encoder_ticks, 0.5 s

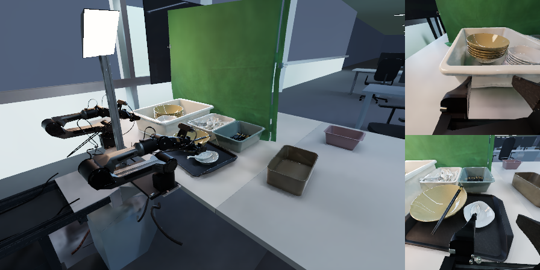R joints 0 9 -3 -6 22 7, 182 -305 142, 91 -2 -41, -2 -100 1, 86. L joints 2 8 -4 3 22 -2, 185 306 148, 93 5 -36, 4 -100 -2, 86. Camera -410 -908 572, 66 63 -40, 70 -72 1
2049,2153,2014,1975,2304,2126,86,2074,2135,2004,2080,2303,2030,86

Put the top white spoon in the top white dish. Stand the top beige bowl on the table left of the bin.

2134,2508,1776,1934,2405,2188,56,2123,2424,1733,1998,2449,2152,57
